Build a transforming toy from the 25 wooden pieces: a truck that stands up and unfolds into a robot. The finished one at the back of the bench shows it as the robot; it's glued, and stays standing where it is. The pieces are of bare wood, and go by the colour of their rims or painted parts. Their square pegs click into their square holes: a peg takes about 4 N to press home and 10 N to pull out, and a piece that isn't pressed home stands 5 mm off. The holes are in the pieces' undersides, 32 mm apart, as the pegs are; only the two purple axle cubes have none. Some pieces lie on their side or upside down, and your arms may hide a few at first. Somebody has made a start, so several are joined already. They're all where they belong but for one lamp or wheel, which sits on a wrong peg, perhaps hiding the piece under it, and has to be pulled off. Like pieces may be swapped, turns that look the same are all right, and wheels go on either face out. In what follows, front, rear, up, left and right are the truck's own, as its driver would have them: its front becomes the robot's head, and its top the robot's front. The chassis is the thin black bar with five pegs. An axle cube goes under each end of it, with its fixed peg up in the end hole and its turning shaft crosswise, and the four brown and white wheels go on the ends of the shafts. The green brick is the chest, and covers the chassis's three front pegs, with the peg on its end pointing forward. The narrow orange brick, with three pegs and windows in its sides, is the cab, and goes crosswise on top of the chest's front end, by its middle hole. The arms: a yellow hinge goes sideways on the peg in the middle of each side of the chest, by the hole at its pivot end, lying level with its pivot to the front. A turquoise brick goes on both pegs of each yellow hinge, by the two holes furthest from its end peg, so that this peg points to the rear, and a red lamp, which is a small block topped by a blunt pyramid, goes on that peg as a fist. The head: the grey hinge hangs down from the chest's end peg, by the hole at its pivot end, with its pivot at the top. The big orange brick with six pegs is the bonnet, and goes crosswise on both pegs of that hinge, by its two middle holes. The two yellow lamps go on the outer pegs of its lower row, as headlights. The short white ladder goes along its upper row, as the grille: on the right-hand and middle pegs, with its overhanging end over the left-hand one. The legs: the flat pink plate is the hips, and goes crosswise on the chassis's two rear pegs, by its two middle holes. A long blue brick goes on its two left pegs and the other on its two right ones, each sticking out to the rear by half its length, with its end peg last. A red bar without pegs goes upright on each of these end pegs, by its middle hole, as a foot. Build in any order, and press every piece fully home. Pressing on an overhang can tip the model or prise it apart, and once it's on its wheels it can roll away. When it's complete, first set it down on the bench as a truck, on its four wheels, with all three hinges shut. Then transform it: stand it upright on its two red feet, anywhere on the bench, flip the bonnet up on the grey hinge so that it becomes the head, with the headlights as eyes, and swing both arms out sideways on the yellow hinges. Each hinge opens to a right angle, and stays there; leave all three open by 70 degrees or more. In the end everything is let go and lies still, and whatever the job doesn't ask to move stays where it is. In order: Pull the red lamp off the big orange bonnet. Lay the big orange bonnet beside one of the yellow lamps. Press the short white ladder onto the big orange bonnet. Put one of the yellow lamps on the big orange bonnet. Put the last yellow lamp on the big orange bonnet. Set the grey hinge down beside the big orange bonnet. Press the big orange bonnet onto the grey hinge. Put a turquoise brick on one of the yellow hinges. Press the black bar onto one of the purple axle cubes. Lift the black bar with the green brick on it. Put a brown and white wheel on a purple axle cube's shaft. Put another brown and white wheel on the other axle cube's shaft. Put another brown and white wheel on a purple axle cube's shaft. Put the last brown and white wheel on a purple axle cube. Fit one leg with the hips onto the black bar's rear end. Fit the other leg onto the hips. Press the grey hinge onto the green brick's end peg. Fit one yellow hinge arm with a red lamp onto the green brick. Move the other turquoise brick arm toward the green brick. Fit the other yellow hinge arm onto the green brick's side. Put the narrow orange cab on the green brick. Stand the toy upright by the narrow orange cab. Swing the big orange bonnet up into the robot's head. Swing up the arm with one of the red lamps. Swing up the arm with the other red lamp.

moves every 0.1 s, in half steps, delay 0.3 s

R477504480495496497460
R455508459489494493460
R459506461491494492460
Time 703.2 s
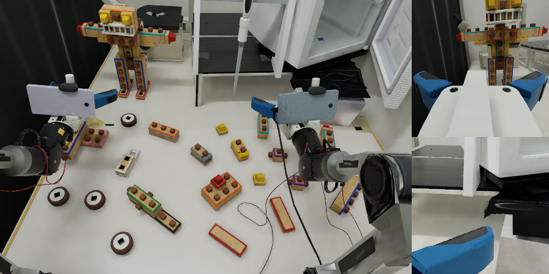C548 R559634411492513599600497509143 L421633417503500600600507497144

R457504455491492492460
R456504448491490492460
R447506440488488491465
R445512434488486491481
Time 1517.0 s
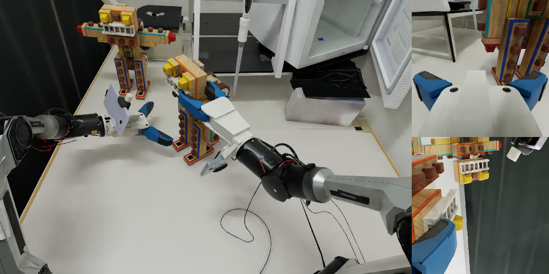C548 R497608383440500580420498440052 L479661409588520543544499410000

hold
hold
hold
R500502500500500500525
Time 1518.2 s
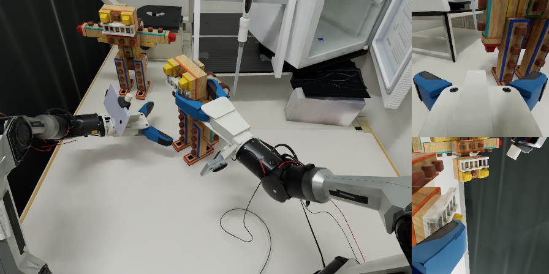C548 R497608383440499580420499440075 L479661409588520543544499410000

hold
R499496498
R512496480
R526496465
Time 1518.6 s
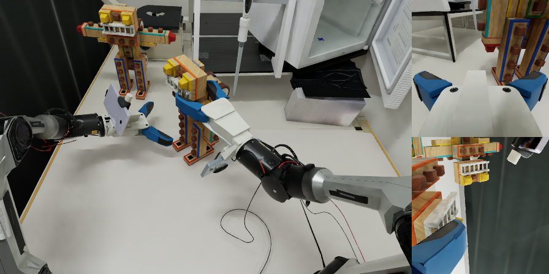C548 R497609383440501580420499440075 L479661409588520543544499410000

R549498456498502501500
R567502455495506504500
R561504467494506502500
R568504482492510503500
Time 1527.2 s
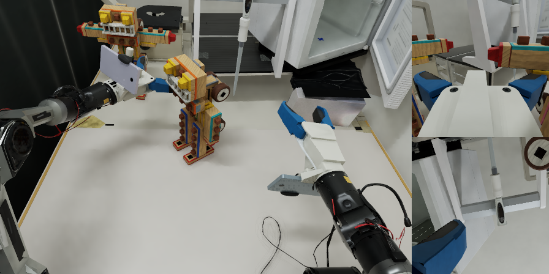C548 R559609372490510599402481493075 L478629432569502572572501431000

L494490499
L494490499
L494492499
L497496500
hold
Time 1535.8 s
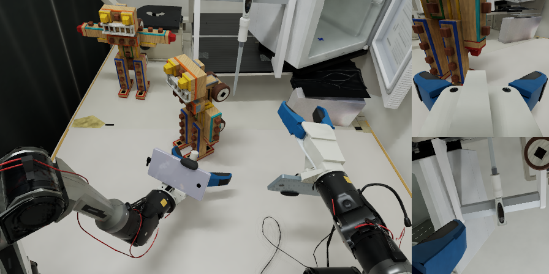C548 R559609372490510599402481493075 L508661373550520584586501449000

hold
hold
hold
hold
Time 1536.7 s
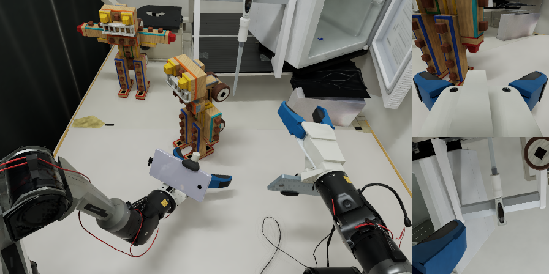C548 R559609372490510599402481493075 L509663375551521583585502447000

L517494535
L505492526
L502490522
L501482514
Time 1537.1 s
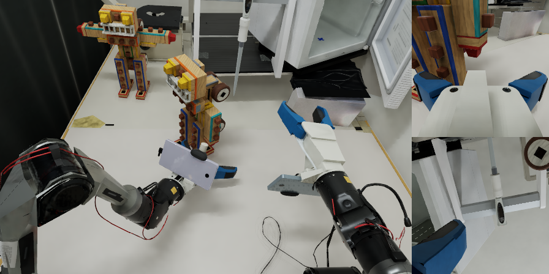C548 R559609372490510599402481493075 L514666383552521583584502446000

L503472510
L502464509
L505452509
L505450509
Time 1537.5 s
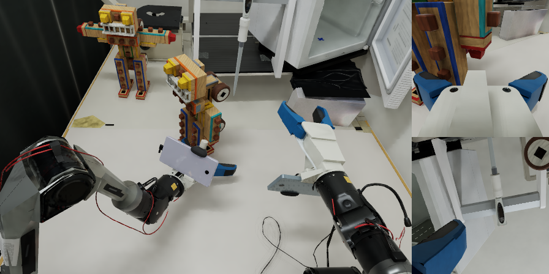C548 R559609372490510599402481493075 L514667385552522582584502446000

L505452506
L507460499
L511466494
L517466486
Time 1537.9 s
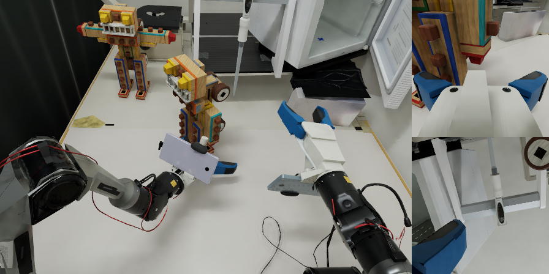C548 R559609372490510599402481493075 L514664385553522582584502445000

L521466481
L524462476505500493500
L528458471508500491500
L529450469510500490500
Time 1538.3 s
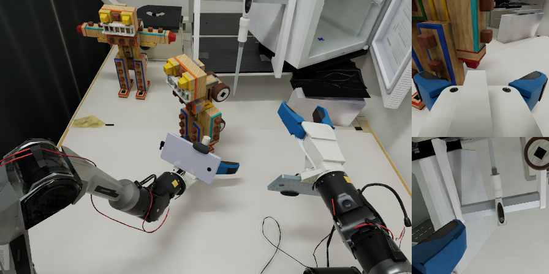C548 R559609372490510599402481493075 L515662383553522582584502445000

L528442468514500489500
L525440470514498489500
L522436470514498489500
L522430470513498487500
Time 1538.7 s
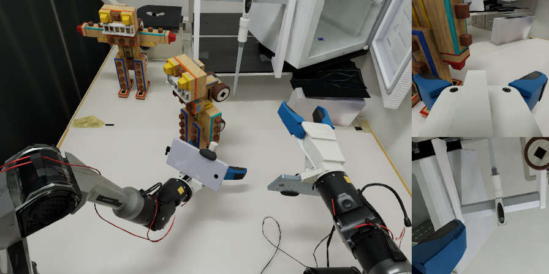C548 R559609372490510599402481493075 L520659378555520581583502444000

L522424473513498487500
L520418477514498486500
L520412480514498486500
L518404484514498486500
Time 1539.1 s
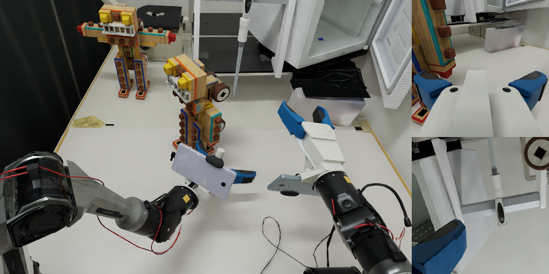C548 R559609372490510599402481493075 L525653372556514581582502443000

L514402486514498486500
L509404493513498487500
L506406495511498489500
L503416498508498491500
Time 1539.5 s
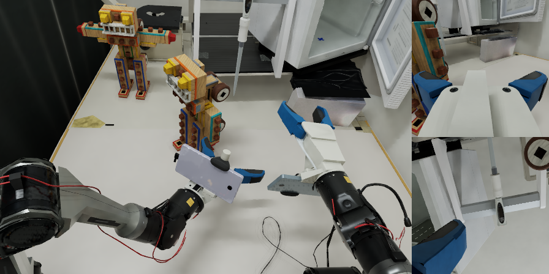C548 R559609372490510599402481493075 L528645368557508581582502442000

L503430500502498493500
L501444502
L500452500
L500460500
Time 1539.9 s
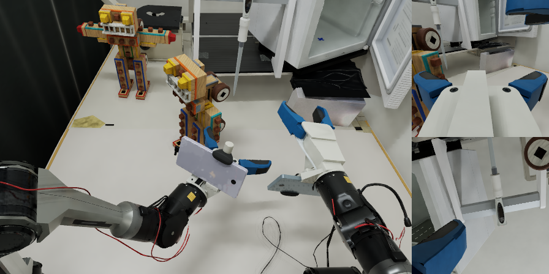C548 R559609372490510599402481493075 L529632367557501582582502443000

L500466500
L500480500
L501492502
L491502489501500494500
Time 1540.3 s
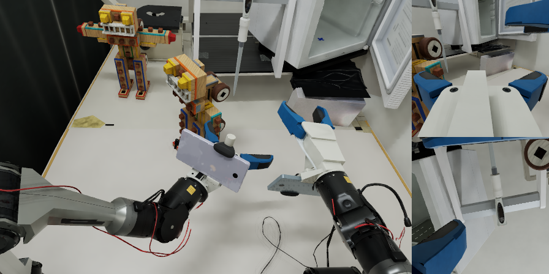C548 R559609372490510599402481493075 L529628367557502582582503443000

L483512478
L485508478
L486494476503500495500
L485486474505500493500
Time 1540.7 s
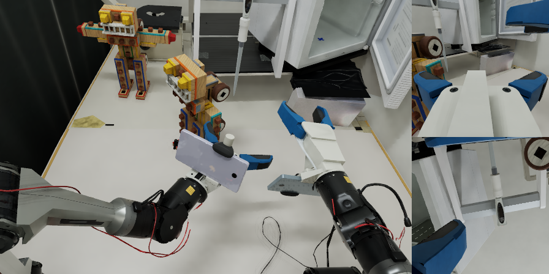C548 R559609372490510599402481493075 L529630367557502582582502443000

L482484474503498495500
L481478479502498493500
L482478484502496493500
L482478486502496493500
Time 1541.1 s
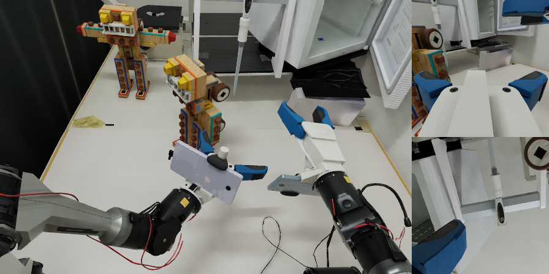C548 R559609372490510599402481493075 L527633362558502581581503442000

L483480488503498495500
L483480488503498495500
L483480488503498495500
L488480491502496493500
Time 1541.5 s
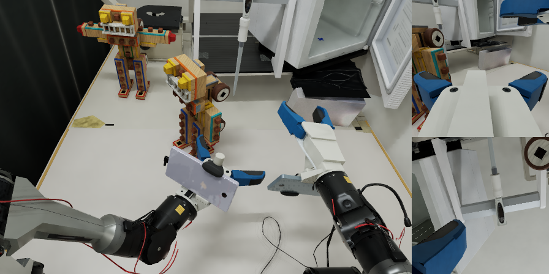C548 R559609372490510599402481493075 L525633359558502581581502442000

L490478497502496493500
L491478502502496493500
L492480503503498495500
L494480502503498495500
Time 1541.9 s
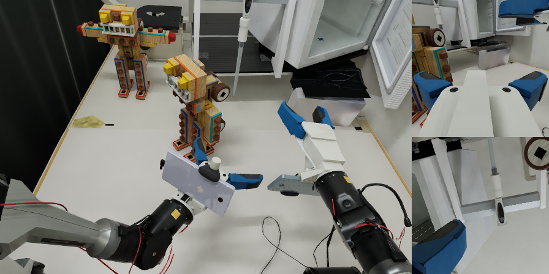C548 R559609372490510599402481493075 L523633357558502581581503442000

L494480502502498493500
L496482501501498494500
L497488500
L498494501
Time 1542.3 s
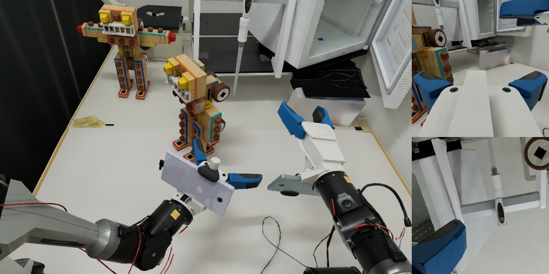C548 R559609372490510599402481493075 L523633357558502582582503442000

hold
hold
hold
L490524516492500499500
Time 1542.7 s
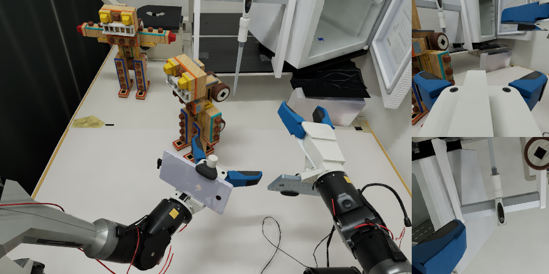C548 R559609372490510599402481493075 L522631357557500582582501443000

L478548530482500496500
L478550527480500498500
L477562526480500500500
L475572527480500503500
L471582531478500505500
L480568520484502505500
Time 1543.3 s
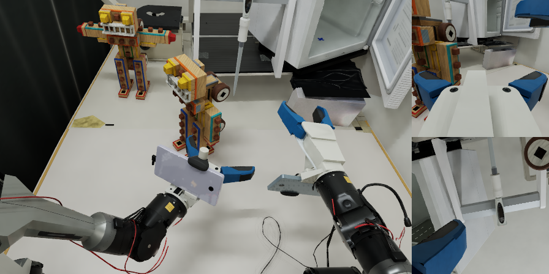C548 R559609372490510599402481493075 L518635362555504583583494445000

L485574520489502511500
L486576521494502515500
L485578522496502518500
L483568521498502514500
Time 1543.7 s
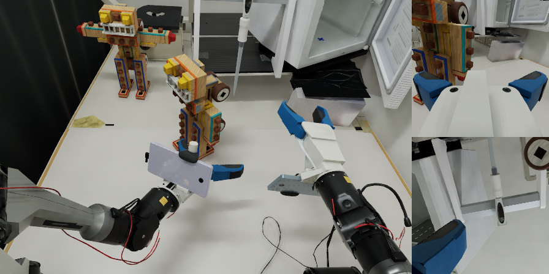C548 R559609372490510599402481493075 L514642367554510584584489447000

L487554516499502511500
L489544511500502510500
L492538509499502508500
L492534506499502508500
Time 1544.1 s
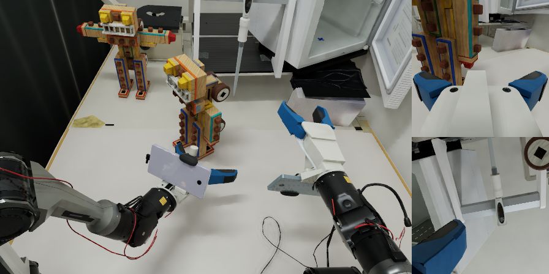C548 R559609372490510599402481493075 L511653370553516583585495447000

L494532505499502508500
L494532505501502507500
L492532503501502507500
L492532503499502506500
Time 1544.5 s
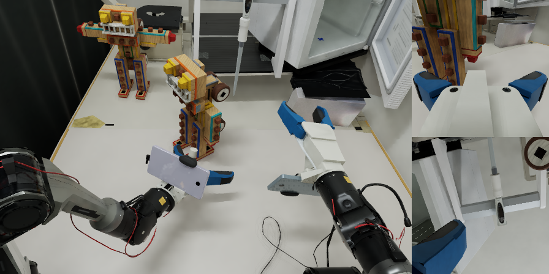C548 R559609372490510599402481493075 L510657372553518583585498447000

L494526502498502504500
L496520501
L499518498
L498516497
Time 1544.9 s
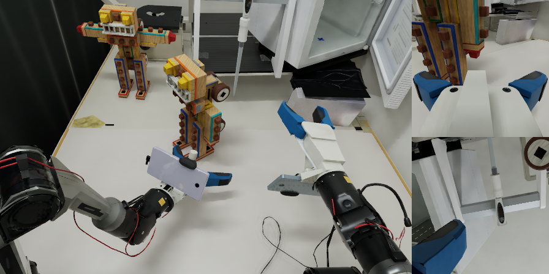C548 R559609372490510599402481493075 L509660373553519583584500446000

L498516497
L498516497
L498514497
L499508498
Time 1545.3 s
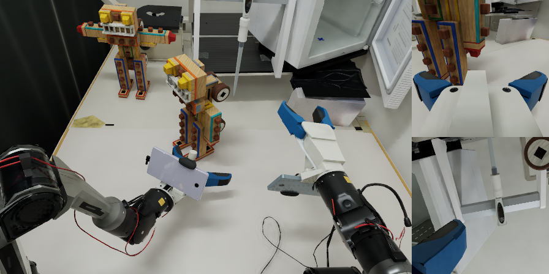C548 R559609372490510599402481493075 L509660373553519583584500446000

hold
hold
hold
L514506524
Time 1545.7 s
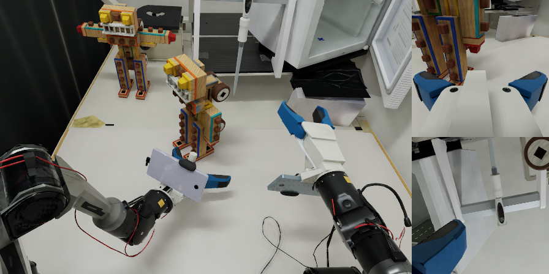C548 R559609372490510599402481493075 L508662373553520582584501446000

L531510549500500503500
L540508560
L542510556
L528510542
L518508532
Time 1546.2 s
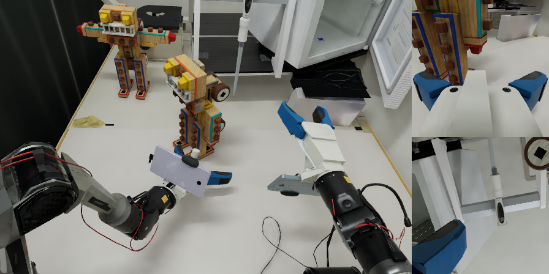C548 R559609372490510599402481493075 L511663378552520583584500446000

L507502522
L502500516
L500490510
L502480509
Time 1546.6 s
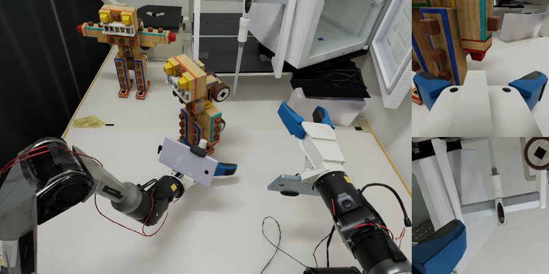C548 R559609372490510599402481493075 L514665385552520583585500447000

L502470509
L501460507
L503454508
L502456506
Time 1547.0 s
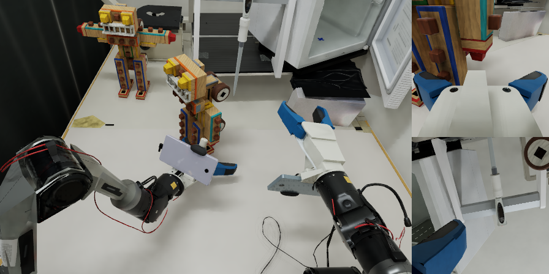C548 R559609372490510599402481493075 L514665385553522582584501445000

L502466506
L502472506
L506474501
L509474498
